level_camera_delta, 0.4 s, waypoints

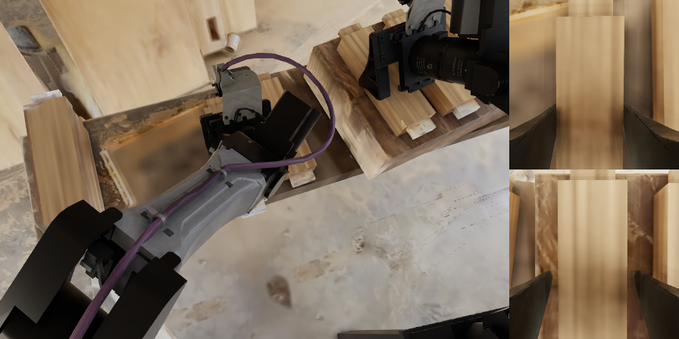R 266 533 405, -34 68 65, 89 0 46, 83. L 20 629 303, -25 68 69, 94 1 33, 61. Camera 660, 8 92 38, 100 -9 0

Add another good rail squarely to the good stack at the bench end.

R548435462514500504501 L423390477515501494485
